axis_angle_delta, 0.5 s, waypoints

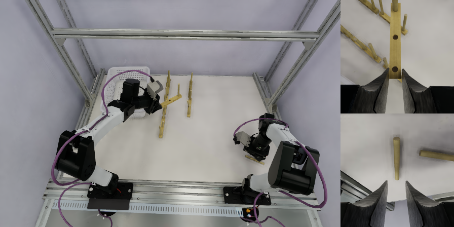R 175 -390 47, -3 1 -100, 91 -42 -3, 26. L 363 100 196, 51 -72 -47, -81 -58 1, 18. Camera -181 15 928, 56 3 -83, 4 -100 -1

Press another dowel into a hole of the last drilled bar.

right position: 0.1 -0.3 -3.4; rotation: -0.26 -0.96 0.13 1.0; gripper: 2.6
left position: 0.0 0.0 0.0; rotation: -0.29 -0.96 0.03 0.1; gripper: 0.0
